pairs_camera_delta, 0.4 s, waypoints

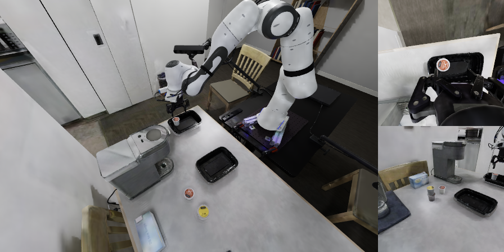R -68 -81 929, 3 64 76, 89 -36 27, 88. Camera 746, 0 -66 -75

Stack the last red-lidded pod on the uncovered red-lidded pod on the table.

position x=-20 y=+35 z=+28 rotation rx=-0.7 ry=-1.6 rz=-0.1
